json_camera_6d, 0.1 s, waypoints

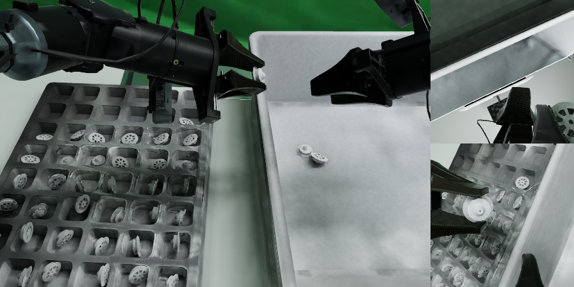R 151 -70 507, -73 17 66, 68 11 73, 48. L 50 -88 507, 85 11 51, -4 -96 28, 26. Camera 509, 1 -66 -75
{"right": {"position": [0.151, -0.070, 0.507], "rotation": [-0.048, -0.980, 0.193, 0.677, 0.110, 0.728], "gripper": 0.048}, "left": {"position": [0.050, -0.088, 0.507], "rotation": [-0.523, 0.254, 0.814, -0.037, -0.961, 0.276], "gripper": 0.026}}

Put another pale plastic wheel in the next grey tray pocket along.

{"right": {"position": [0.160, -0.060, 0.525], "rotation": [-0.144, -0.963, 0.230, 0.719, 0.058, 0.692], "gripper": 0.048}, "left": {"position": [0.021, -0.089, 0.518], "rotation": [-0.592, 0.310, 0.744, -0.052, -0.936, 0.349], "gripper": 0.004}}
